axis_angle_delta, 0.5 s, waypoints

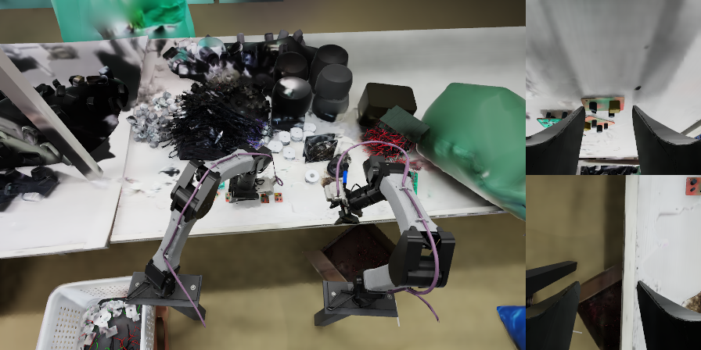R 217 -215 154, -10 69 -71, 99 16 2, 54. L 338 131 18, -4 19 -98, -99 -16 1, 45. Camera -173 14 1003, 53 0 -85, 4 -100 2

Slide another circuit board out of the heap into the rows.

right position: 0.0 0.0 0.0; gripper: 5.4
left position: 0.3 -0.1 -0.1; rotation: -0.82 -0.55 0.18 1.3; gripper: 4.5
